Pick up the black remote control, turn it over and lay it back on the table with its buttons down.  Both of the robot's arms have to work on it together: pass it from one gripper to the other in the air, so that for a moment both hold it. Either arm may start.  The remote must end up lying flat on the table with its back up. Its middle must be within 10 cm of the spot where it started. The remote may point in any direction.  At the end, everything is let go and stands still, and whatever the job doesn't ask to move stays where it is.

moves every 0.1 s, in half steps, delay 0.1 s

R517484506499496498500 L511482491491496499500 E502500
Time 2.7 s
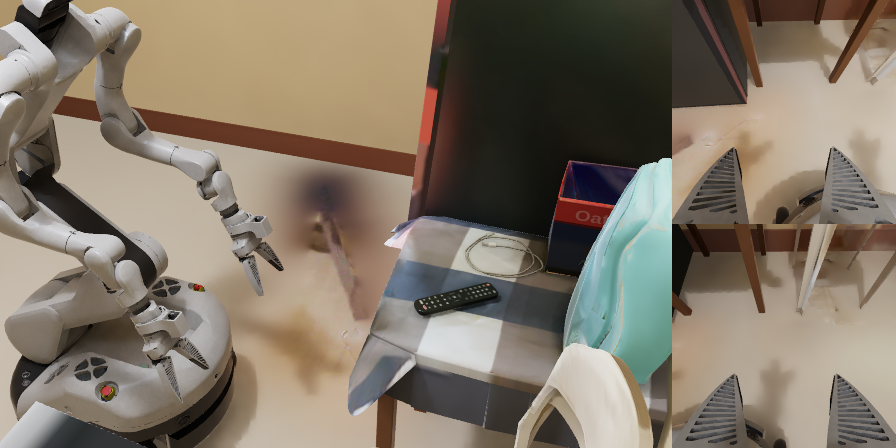C534 R410874613546587481463499407118e306766667 L453874719545587482463500407119e350766775 E500530

R535468512500492496500 L521464483483494500500
R558448516501488491500 L532446472473490502500
R569436517498486490500 L540432467466488501500
R575432520498484490500 L547424462463488500500
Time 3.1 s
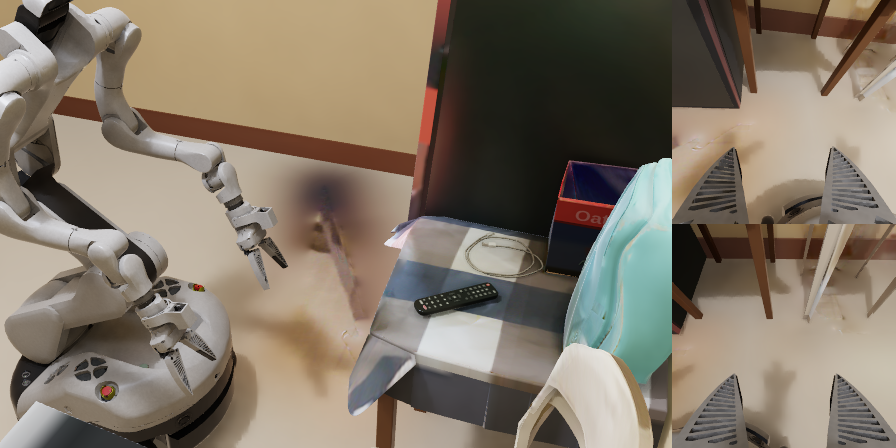C534 R417867616550585484469501405118e307766666 L458865716546584472469487406119e349766775 E500530

R575432520500484489500 L543424463464488502500
R573430516500484489500 L545424461464488502500
R575430520498484490500 L546424460463488500500
R575430520498484490500 L546422460463488500500
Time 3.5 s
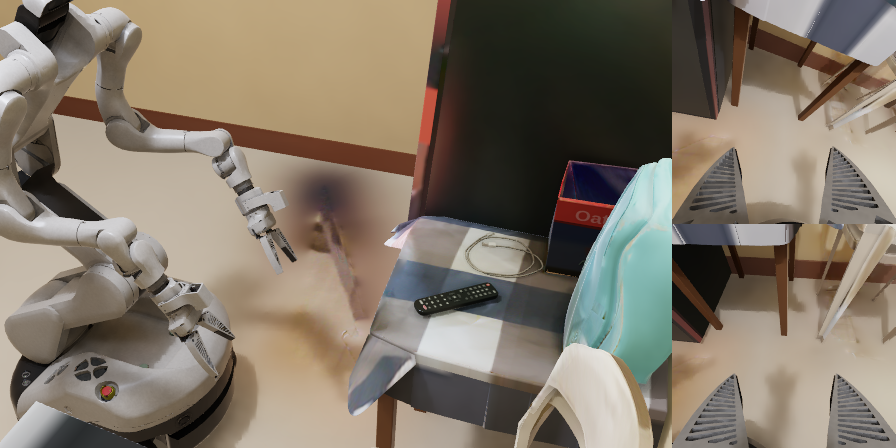C534 R432854621557582491480502402118e311767661 L467850709549575456477462410119e350766773 E500530

R575430521500484489500 L546422460463488500500
R575430520500484489500 L547422457463488500500
R575428520500484489500 L546424460462488502500
R577428519500484489500 L546424458462488502500e519502484
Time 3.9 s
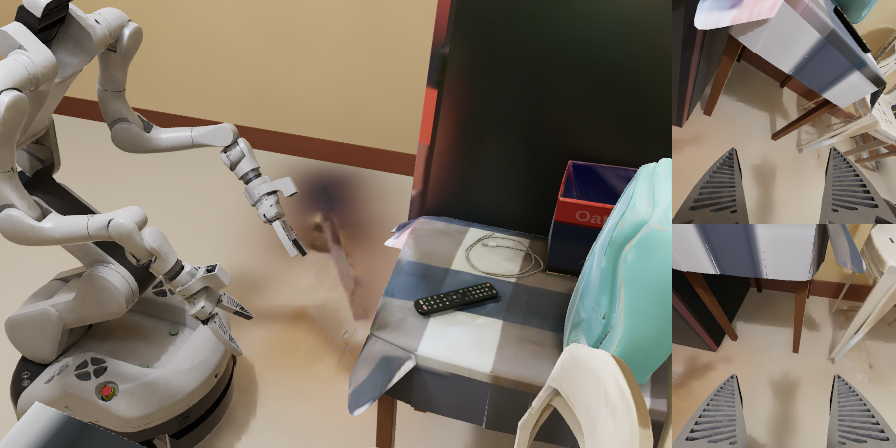C534 R446841626563578498492503400118e317767655 L477834703554562443485440421119e352767769 E500530

R577428521500484489500 L546422458463488500500e518502486
R575430520498484490500 L548426470466486501500
R573432520498484490500 L549424467464486502500
R573432520500484489500 L546422458463488500500e519500477
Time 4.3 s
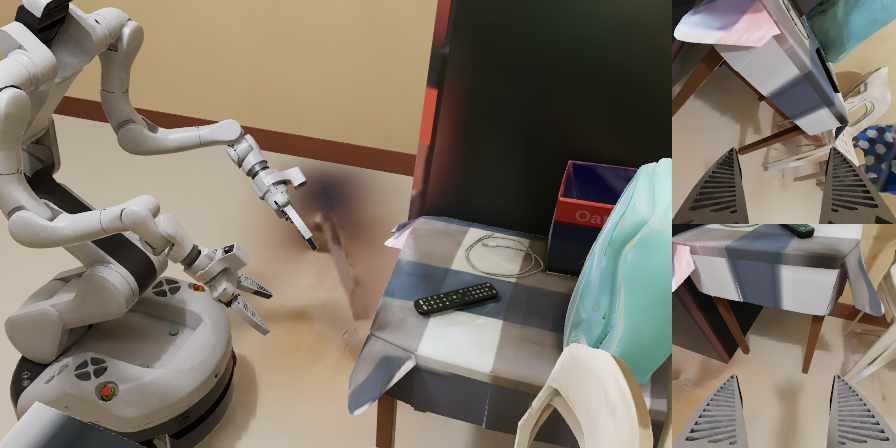C534 R461828631568573505504503400118e326766649 L486819696559546434493422438119e356767765 E500530

R575432520501484491500 L546422458463488500500e517500484
R577430519500484489500 L548430470466488501500
R576428517500486489500 L548426470464488502500
R575428520498484490500 L549420465463486500500
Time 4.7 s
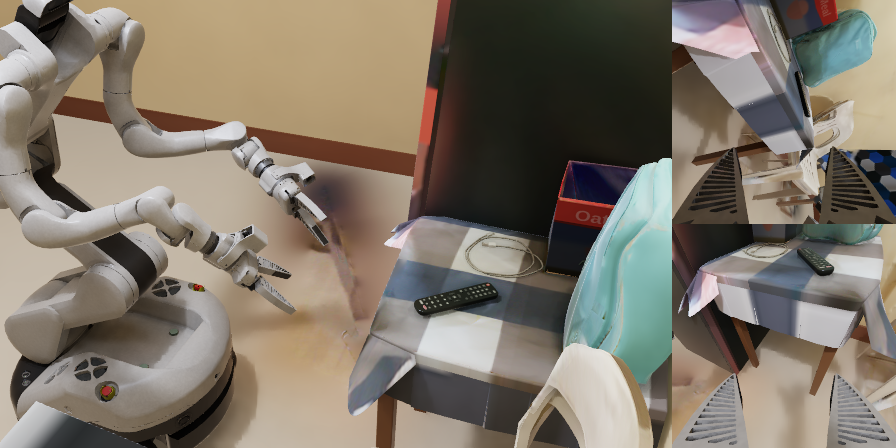C534 R475815636572568513515503401118e337762643 L495804689565529430498408460119e359767760 E500530

R575426521498484490500 L550418463463486500500e515498479
R576426517500484489500 L548420464461488500500e517498489
R575428520500484489500 L548434474466486501500
R564438515498488490500 L542440477472488500500
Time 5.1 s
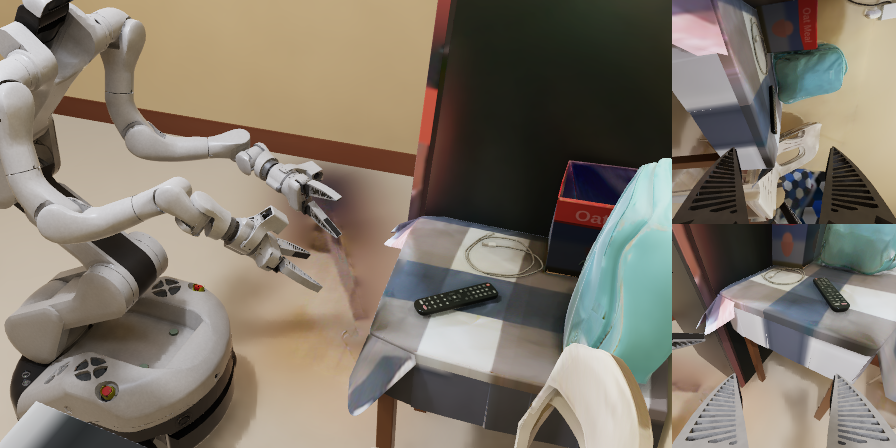C534 R489802641574564522527502404118e347757638 L505788682571511431501401486119e362767754 E500530

R553446513499490492500 L533444476474492500500e515498490
R530470510500494496500 L519468488485496500500e509500507
R512486502 L508500503
R501498504 L501504504
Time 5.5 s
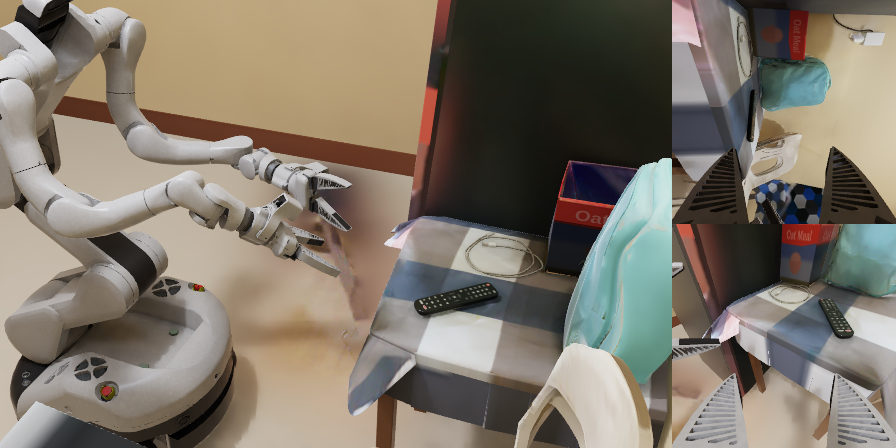C534 R498794642575561525532500405118e354753636 L510779679575501433501400500119e365766751 E500530

R501498504
R501498504
R501498504
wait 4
B505500500
B510499500
B515499501
B519499501
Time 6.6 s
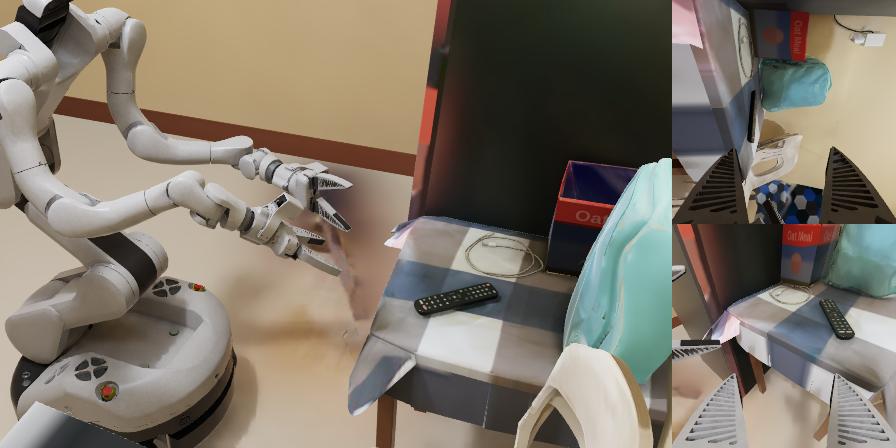C534 R498794642575561526532500405118e355753635 L511779679575501434501400500119e365766751 E500530

B521498501
B521498501
B522498502
B522497502
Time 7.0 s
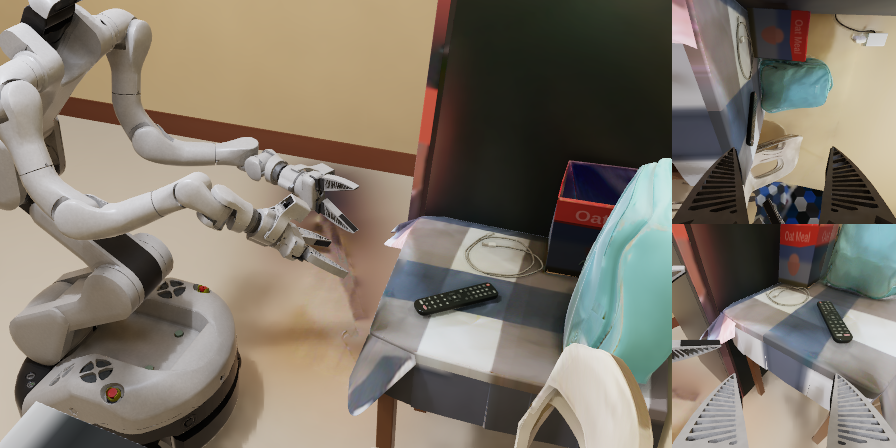C534 R503794641575561526532500405118e359753634 L515779677575501434501400500119e369766749 E500530

B522497502
B522497502
B522497501
B522497502
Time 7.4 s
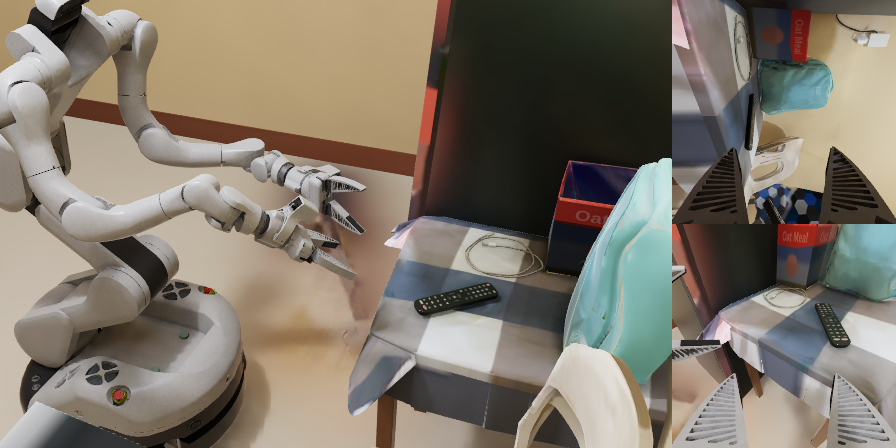C534 R507794639575561526533500405118e364753632 L520779676575501434501400500119e374766747 E500530

B522497502
B522497502
B521497502
B521497502
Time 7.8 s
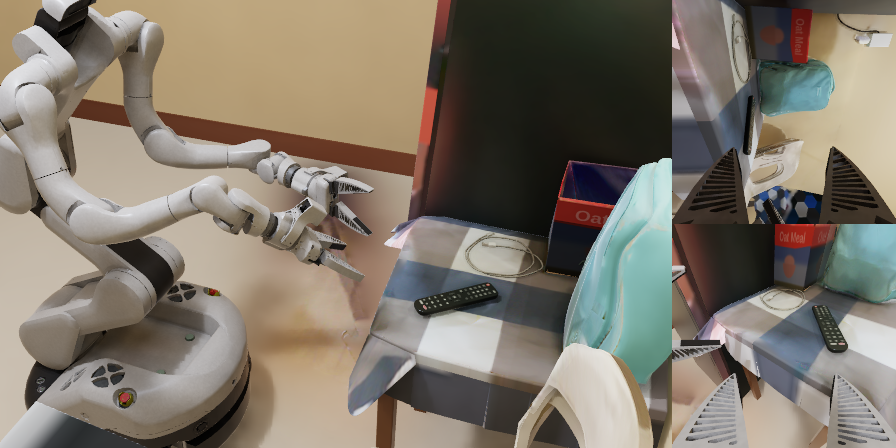C534 R512794637575561526533500406118e369753629 L524779674575501434501400500119e378766745 E500530

B521497502
B522497501
B522497501
B522497502
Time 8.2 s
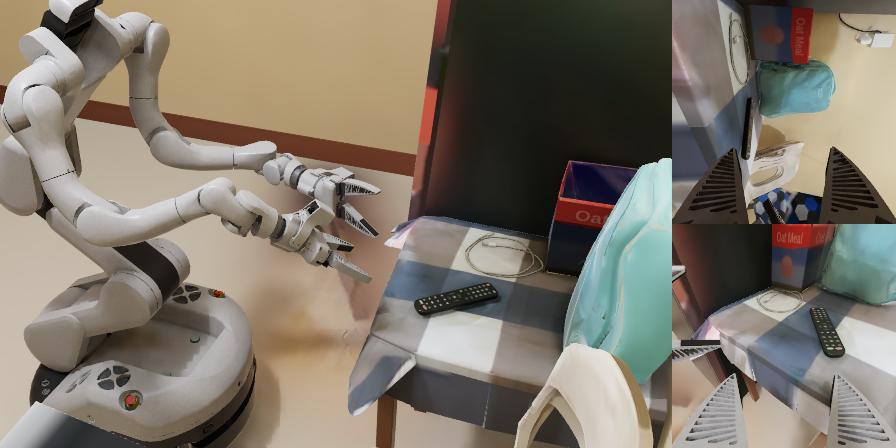C534 R517794636575561526533500406118e373753627 L529779672575501434501400500119e382766743 E500530

B522497502
B522497502
B522497502
B522497502
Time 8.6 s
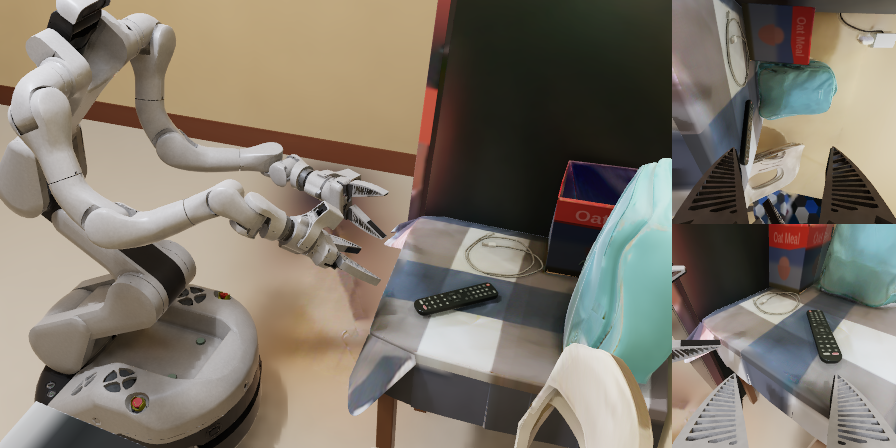C534 R521794634575561527533500406118e378753625 L533779671575501434501400500119e387766741 E500530

B522497502
B522497502
B521497501
B521497501
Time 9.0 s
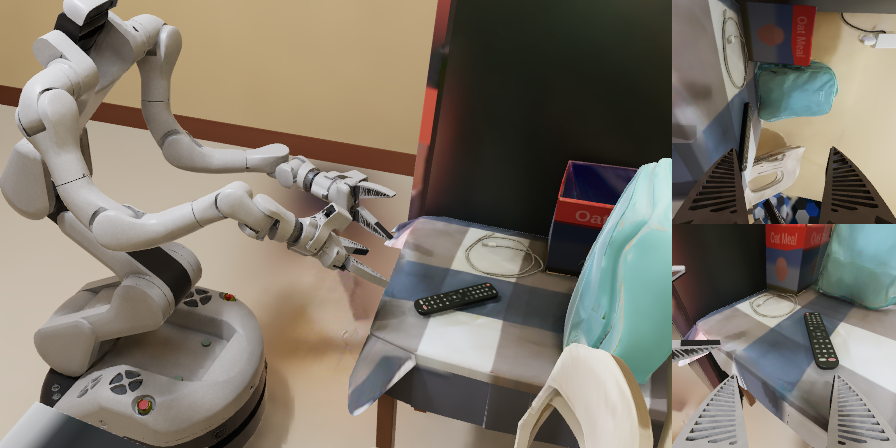C534 R526794632575561527534500406118e383753623 L538779669576501435501400500119e391766739 E500530

B521497502
B522497502
B522497502
B522497502
